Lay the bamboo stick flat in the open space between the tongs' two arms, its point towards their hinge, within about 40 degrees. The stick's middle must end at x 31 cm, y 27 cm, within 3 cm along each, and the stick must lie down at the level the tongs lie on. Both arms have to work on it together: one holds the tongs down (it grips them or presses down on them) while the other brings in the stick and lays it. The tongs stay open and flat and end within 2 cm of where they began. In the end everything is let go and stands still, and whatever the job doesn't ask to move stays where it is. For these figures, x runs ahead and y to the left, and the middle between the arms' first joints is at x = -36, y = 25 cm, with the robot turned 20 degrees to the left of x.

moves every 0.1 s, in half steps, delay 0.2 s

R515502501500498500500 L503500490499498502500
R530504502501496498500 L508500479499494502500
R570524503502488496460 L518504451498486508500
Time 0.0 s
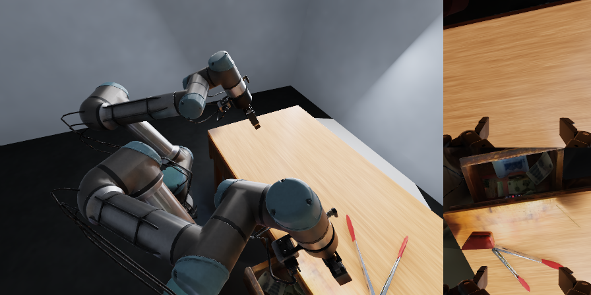C543 R562646309550586510476503597087 L531649445547588510478501598088

R605544505502482496460 L527506427497480510500
R647580506504476496460 L540518388496470516460
R679612508505470494490 L550528359495462520460
R699642509505468494460 L560544324490454524460
R708662512506466492460 L568556299488448528490
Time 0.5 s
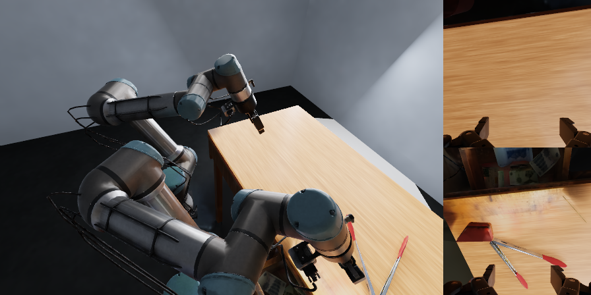C543 R571650309550585513471502596071 L534650439543589512472501596088

R695668512505468494460 L575568276486442529462
R679666513505470494460 L580578261483436530477
R636644509504476496467 L583588251480434530489
R598620509504482497482 L584596245479432530489
R562582506503490499492 L583600251477434529500
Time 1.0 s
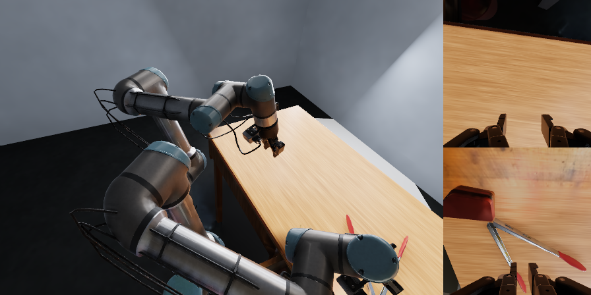C543 R603673310550583525454501589012 L545659407525596515445501584044

R534552503503494499493 L580600258476436526500
R519528503 L574596278476442522500
R508514502 L567592297478448518500
R504506502 L557584330479456514500
R502504501 L548576358483464512500
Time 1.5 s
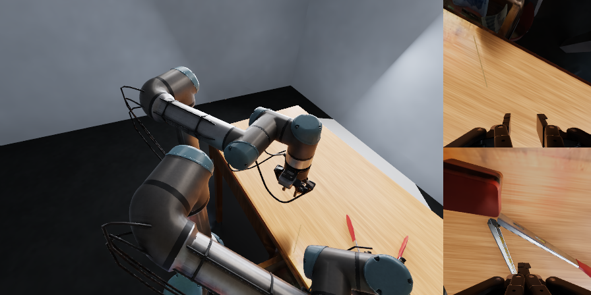C543 R613686311549582529449500586000 L558673371507599509420500561036

L534560399488474507500
L524548429491482505500
L514532458494490504500
L508520475497494501500
L504510487
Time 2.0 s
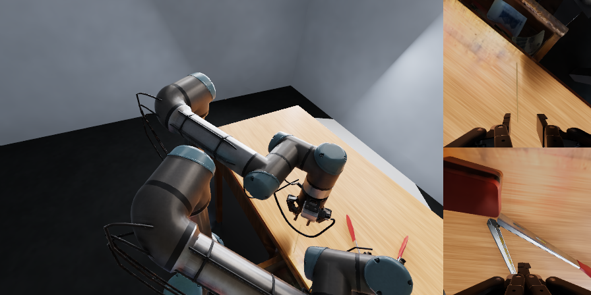C543 R613686311549582530449499586000 L564684351501600501411500545036

L502506492
L502502496
hold
hold
hold
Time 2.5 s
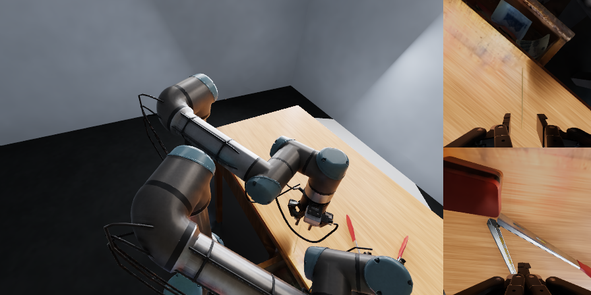C543 R613686311549582530449499586000 L565686349500600500410500544036

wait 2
R498498499 L497500496500500500476
R496498500 L496500494500500500476
R491504500 L493508488500500500476
R488510501 L490518484
R487526500 L490540484499502502488
R489536499 L489560486
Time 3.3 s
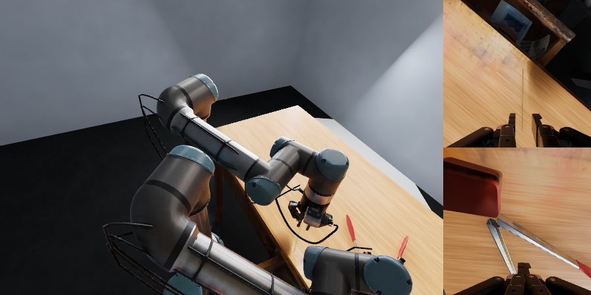C543 R612686311549582530449499586000 L565686348500600500410500544018

R491544500 L492574489
R496550500 L495584493
R498548499 L496576496
R500542500 L496564498
R500530500 L498544499
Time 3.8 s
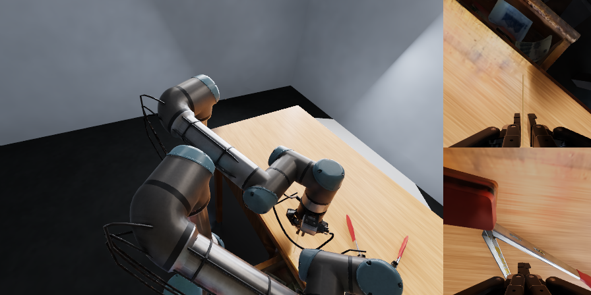C543 R611691311549582530449500586000 L564694346500600500410500544012

R500518500 L498528499
R500512500 L498516499
R500506500 L497508501
R500504500 L497504501
hold
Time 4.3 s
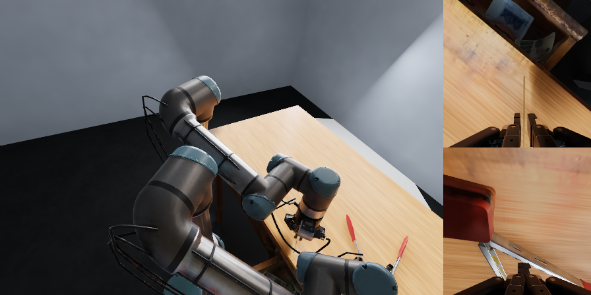C543 R611695311549582530449500586000 L563701346500600500410500544012

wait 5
R500500500 L500500500
R500502500 L500502500
R500504500 L503506499
R500506500 L503508499
R500508500 L503510499
R500510500 L502512501
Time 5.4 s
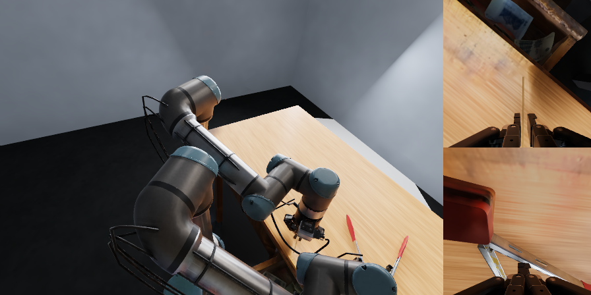C543 R611696311549582530449499586000 L563701346499600500410500545012

R500508500 L500510500
R500508500 L500508500
R500506500 L500506500
R500504500 L500504500
R500504500 L500504500500500500488
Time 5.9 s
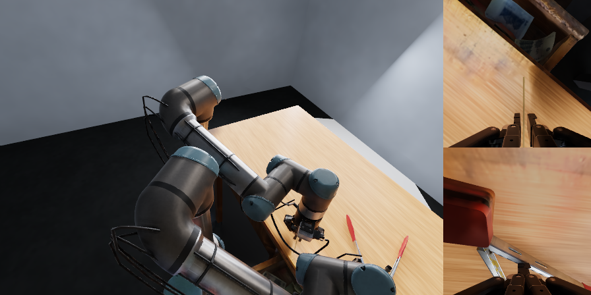C543 R611697311549582530449500586000 L563702346500600500410500545012

R500504500 L500504500500500500488
R498504499 L500504500500500500488
R498504499
R498504499 L500496500
R498504499 L500490500
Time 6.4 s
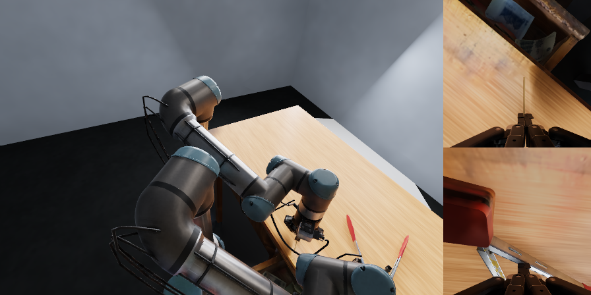C543 R611697311549582530449500586000 L563703346500600500410500545002

R498504499 L500474500
R498504499 L500458500
R498504499 L503446499
R498504499 L500436500
R498504499 L500442500
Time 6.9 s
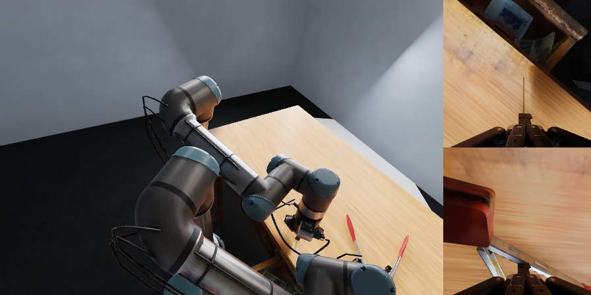C543 R611697311549582530449500586000 L563701346499600500410499545001

R498504499 L500448500
R498504499 L500462500
R498504499 L500474500
R498504499 L500484500
R498504499 L501488498
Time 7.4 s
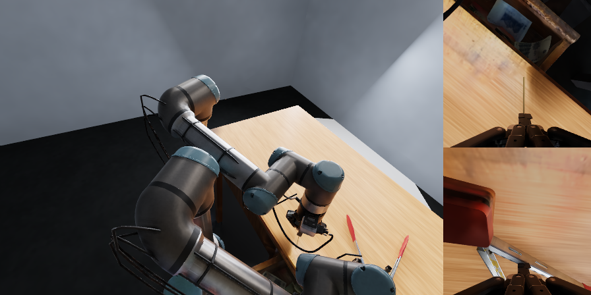C543 R611697311549582530449500586000 L563694346499600500410499545001

R498504499 L503492499
R498504499 L503496499
R498504499
R498504499
R498504499
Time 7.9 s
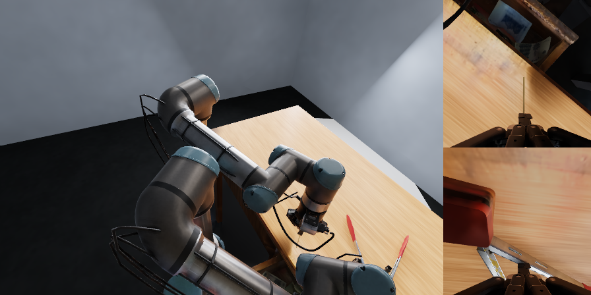C543 R611697311549582530449500586000 L563692346500600500410500545001

R498504499
R498504499
R498504499
R498504499
R498504499
R498504499
R498504499
R498504499
R498504499
R498504499
R498504499
R498504499 L503498499500506500499
R498504499 L509498500500514500499
R498504499 L523496498500534500499
R498504499 L537494498501552498499
R498504499 L554492495501578498499
R498504499 L569492496501600498499
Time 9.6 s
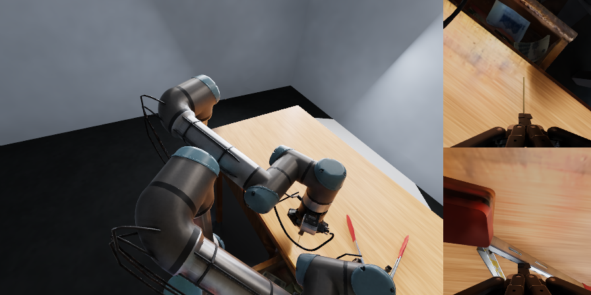C543 R611697311549582530449500586000 L564692346499600500413500550001

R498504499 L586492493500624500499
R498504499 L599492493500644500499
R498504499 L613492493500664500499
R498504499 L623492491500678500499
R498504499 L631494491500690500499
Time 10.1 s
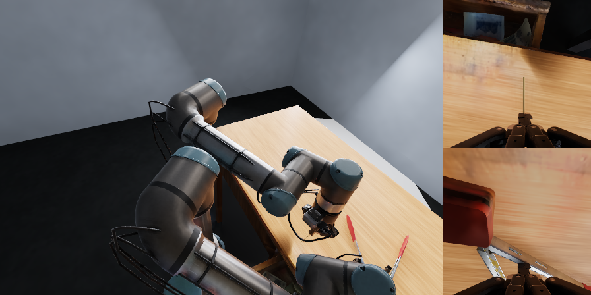C543 R611697311549582530449500586000 L575691345500600500451500587001

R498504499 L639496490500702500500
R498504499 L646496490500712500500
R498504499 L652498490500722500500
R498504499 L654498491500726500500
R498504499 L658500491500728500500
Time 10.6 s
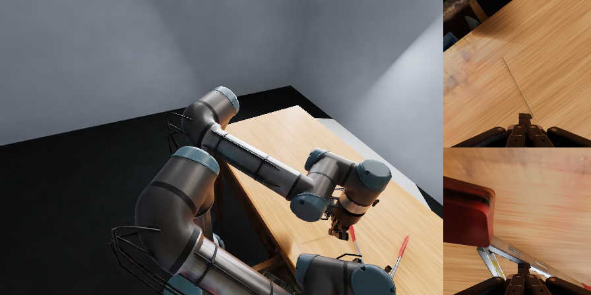C543 R611697311549582530449500586000 L591691344500600500531500595000

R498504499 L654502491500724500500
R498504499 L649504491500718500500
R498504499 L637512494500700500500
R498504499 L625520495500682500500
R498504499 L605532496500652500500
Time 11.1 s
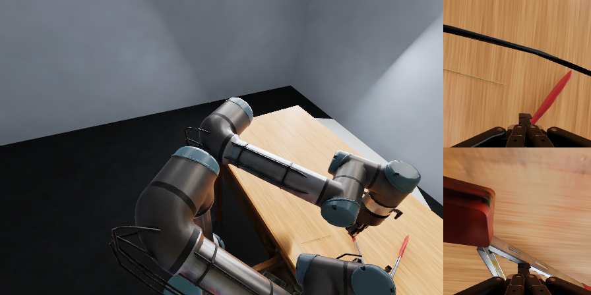C543 R611697311549582530449500586000 L607691343500600500591500541000

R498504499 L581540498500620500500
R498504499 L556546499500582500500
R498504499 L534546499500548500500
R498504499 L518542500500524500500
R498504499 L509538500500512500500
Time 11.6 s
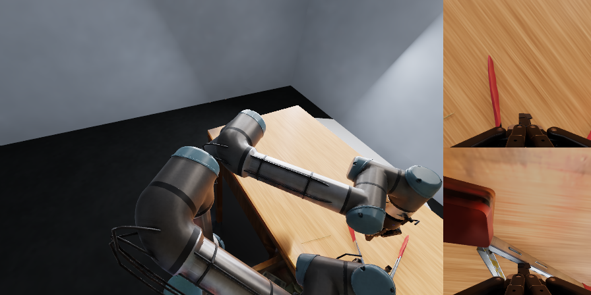C543 R611697311549582530449500586000 L621694342500600500597500476000

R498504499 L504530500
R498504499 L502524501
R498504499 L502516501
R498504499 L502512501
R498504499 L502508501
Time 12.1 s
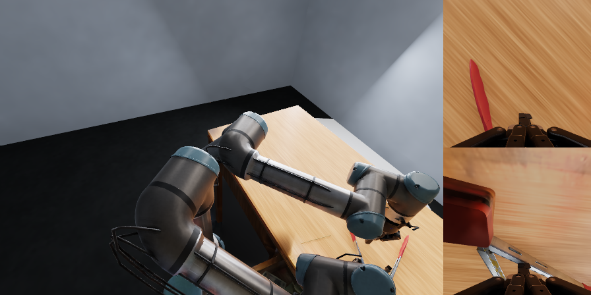C543 R611697311549582530449500586000 L623700342499600500594501465000

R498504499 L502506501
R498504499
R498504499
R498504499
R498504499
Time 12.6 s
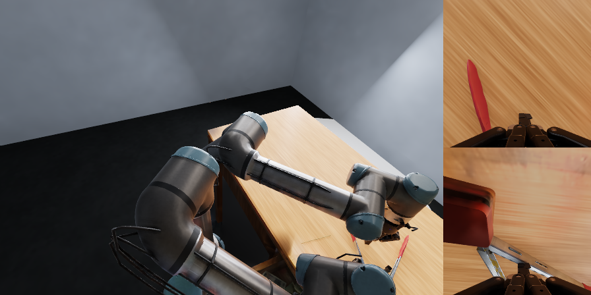C543 R611697311549582530449500586000 L623702342499600500594501465000

R498504499
R498504499
R498504499
R498504499
R498504499
R498504499
R498504499
R498504499
R498504499
R498504499 L500488500
R498504499 L500478500
R498504499 L500452500
R498504499 L501432498
R498504499 L496414498498494499500
R498504499 L494404499498490499500
R498504499 L479414501500468500536
R498504499 L466424501500450500536
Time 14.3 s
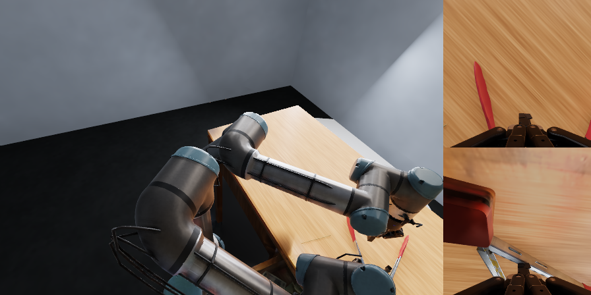C543 R611697311549582530449500586000 L623695342499600500594501466000

R498504499 L445444504500418500536
R498504499 L428460502499394497536
R498504499 L409478504501366498523
R498504499 L397488505499346497507
R498504499 L385492508500330500500
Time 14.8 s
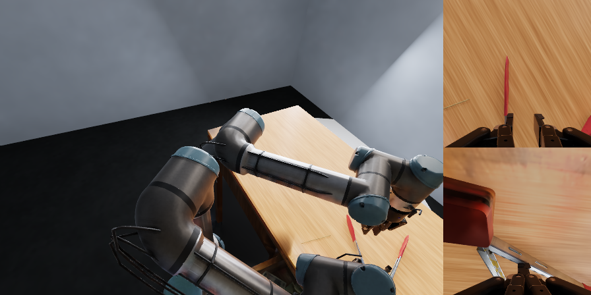C543 R611697311549582530449500586000 L617685343499600500600501496033

R498504499 L377494509498320499500
R498504499 L375494509500314500500
R498504499 L373496509498310499500
R498504499 L376496508500316500500
R498504499 L380496508500322500500
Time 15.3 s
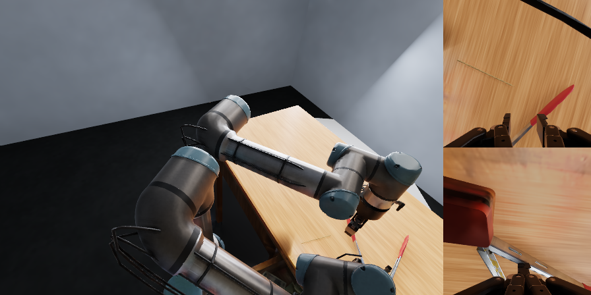C543 R611697311549582530449500586000 L602684344500600500571500570036

R498504499 L394496508500342500500
R498504499 L406496505500362500500
R498504499 L429498503500396500500
R498504499 L453498501499430497500
R498504499 L471498499499460497500
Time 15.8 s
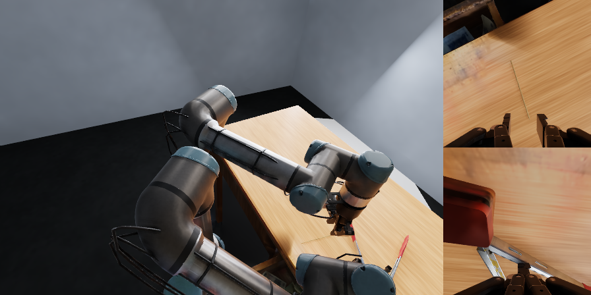C543 R611697311549582530449500586000 L586684345499600500499500600036

R498504499 L485496499499478497500
R498504499 L491496500500490500500
R498504499 L496496500
R498504499 L496496498
R498504499 L498496499
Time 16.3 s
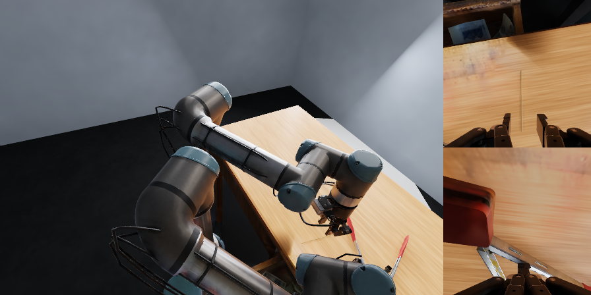C543 R611697311549582530449500586000 L582684346500600500476500597036

R498504499 L499496497
R498504499 L501496498
R498504499
R498504499
R498504499
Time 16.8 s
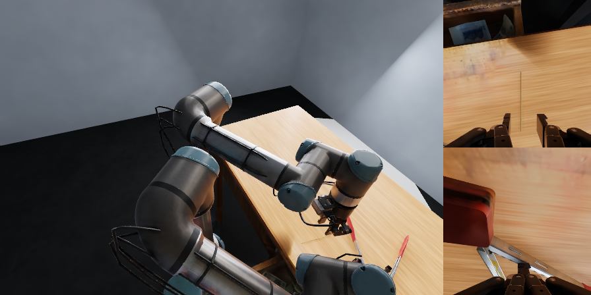C543 R611697311549582530449500586000 L581684345499600500475499597036

R498504499
R498504499
R498504499
R498504499 L498512499500500500476
R498504499 L498524499500500500476
R498504499 L494548499500498500476
R498504499 L490570497
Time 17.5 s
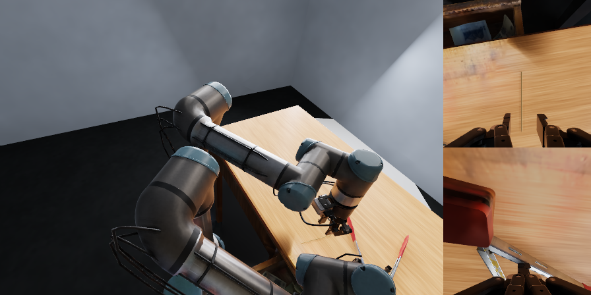C543 R611697311549582530449500586000 L581684345500600500475500597036

R498504499 L490586497500498500488
R498504499 L490596497
R498504499 L492586498
R498504499 L494576499
R498504499 L496554500
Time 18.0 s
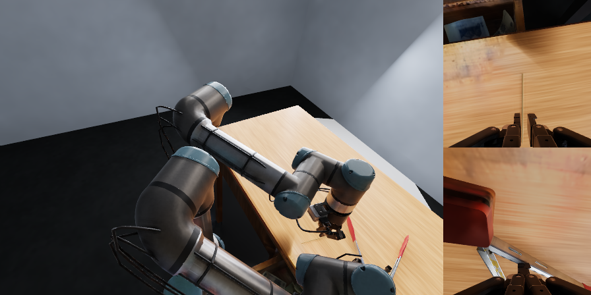C543 R611697311549582530449500586000 L581693345500600500475500597012

R498504499 L498534499
R498504499 L498520499
R498504499 L498512499
R498504499 L498508499
R498504499 L498506499
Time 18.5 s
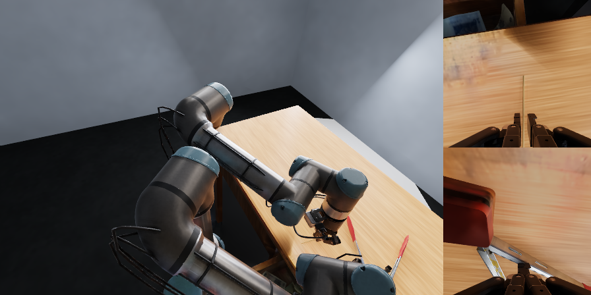C543 R611697311549582530449500586000 L580700345500600500474500597012

R498504499 L498504499
R498504499
R498504499
R498504499
R498504499
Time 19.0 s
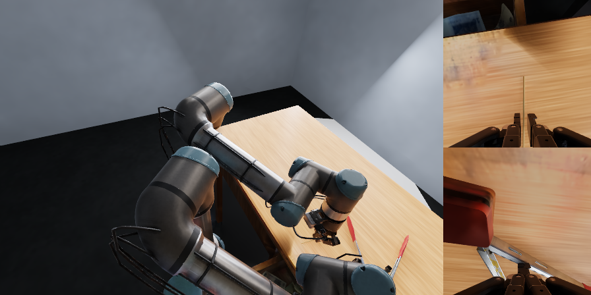C543 R611697311549582530449500586000 L580701345500600500474500597012

R498504499
R498504499
R498504499 L502500501
R498504499 L502502501
R498504499 L500506500
R498504499 L500510500
R498504499 L500510500
R498504499 L499512502
R498504499 L500508500
R498504499 L500506500
R498504499 L500504500
R498504499 L499504502
R498504499 L499504502500500500488
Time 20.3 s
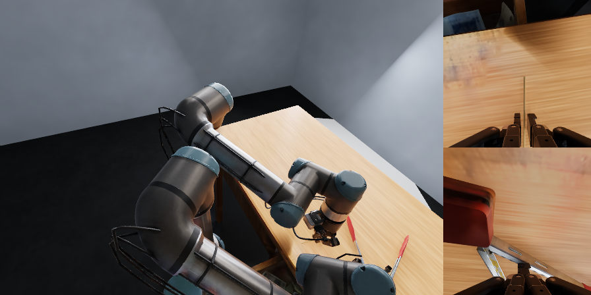C543 R611697311549582530449500586000 L580703345500600500474500597012

R498504499 L499504502500500500488
R498504499 L499504502500500500488
R498504499 L499504502
R498504499 L498498504
R498504499 L498486504
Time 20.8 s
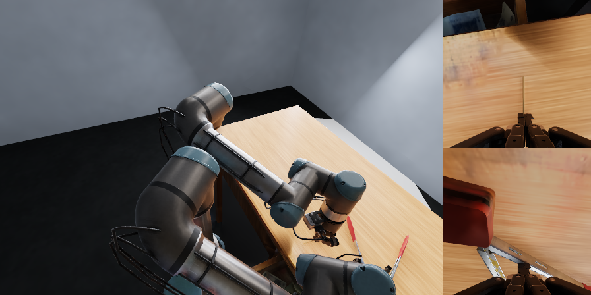C543 R611697311549582530449500586000 L580703345500600500474500597003

R498504499 L498470504
R498504499 L499454502
R498504499 L503440499
R498504499 L503434499
R498504499 L503440499
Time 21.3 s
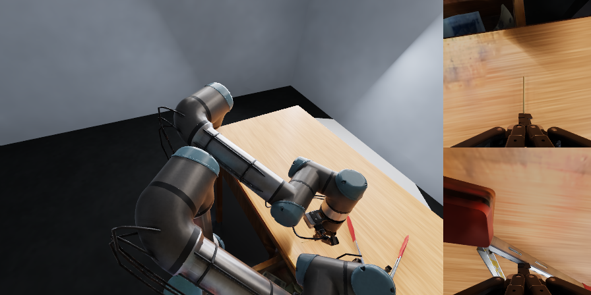C543 R611697311549582530449500586000 L580701345499600500474500597001

R498504499 L502448501
R498504499 L502462501
R498504499 L502474501
R498504499 L502484501
R498504499 L502488501
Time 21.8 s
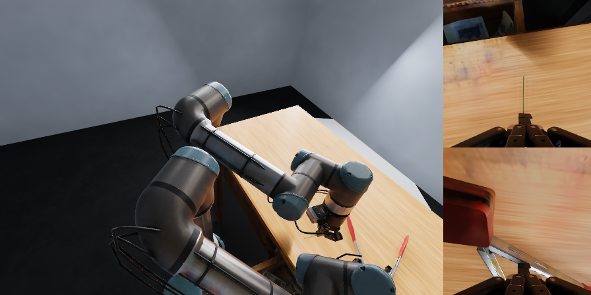C543 R611697311549582530449500586000 L580693345499600500474500597001

R498504499 L502492501
R498504499 L500496500
R498504499
R498504499
R498504499
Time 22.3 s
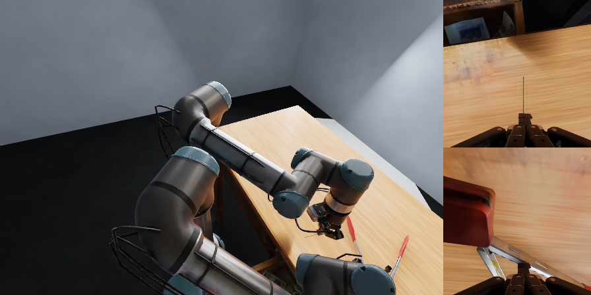C543 R611697311549582530449500586000 L580691345500600500474500597001

R498504499
R498504499
R498504499
R498504499
R498504499
R498504499
R498504499
R498504499 L505500498500508500499
R498504499 L510498498500514500499
R498504499 L523498498500534500499
R498504499 L537496498500550500499
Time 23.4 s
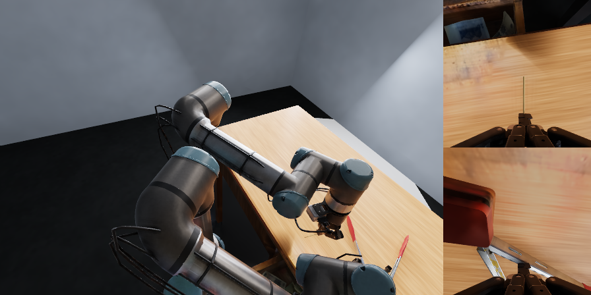C543 R611697311549582530449500586000 L580692345500600500475500597001

R498504499 L555496498500576500499
R498504499 L566494497500594500499
R498504499 L582494496500618500499
R498504499 L592494494500634500499
R498504499 L604496493500648500499
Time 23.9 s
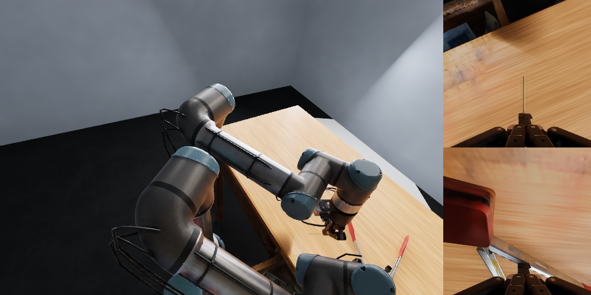C543 R611697311549582530449500586000 L586691344500600500505500600001

R498504499 L610498494500658500499
R498504499 L613498493500664500499
R498504499 L614500494500666500499
R498504499 L613500493500662500499
R498504499 L610502494500658500499
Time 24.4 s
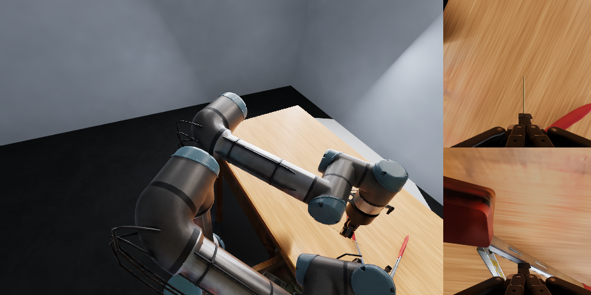C543 R611697311549582530449500586000 L601690343500600500572500569001

R498504499 L601506494500646500499
R498504499 L591512496500632500499
R498504499 L575522497500608500499
R498504499 L561530499500588500499
R498504499 L543538499500562500499
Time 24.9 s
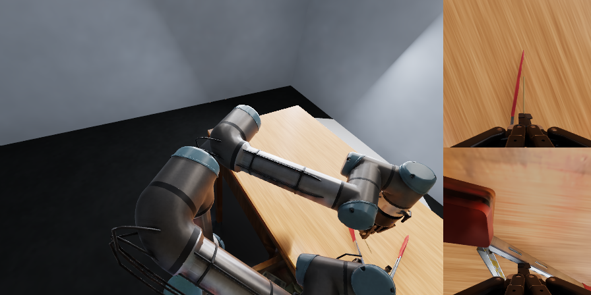C543 R611697311549582530449500586000 L616691342500600500600500498001

R498504499 L529544501500540500499
R498504499 L517544502500522500499
R498504499 L511544501500512500499
R498504499 L505540503
R498504499 L504534502
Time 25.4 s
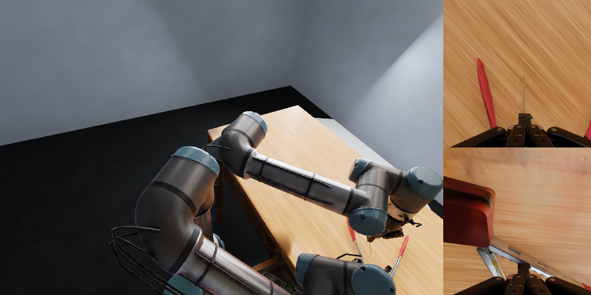C543 R611697311549582530449500586000 L622696342500600500594500467001

R498504499 L503524504
R498504499 L503518504
R498504499 L501512503
R498504499 L501510503
R498504499 L501506503
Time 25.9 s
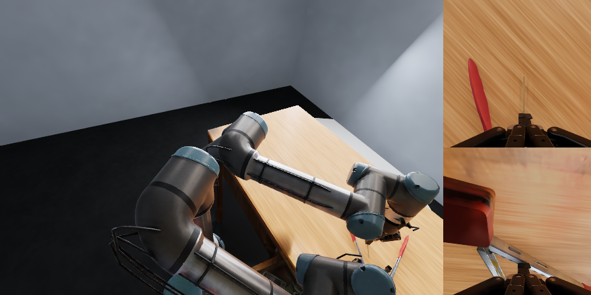C543 R611697311549582530449500586000 L623700342500600500594500465001

R498504499 L502504501
R498504499 L502504501
R498504499
R498504499
R498504499
R498504499
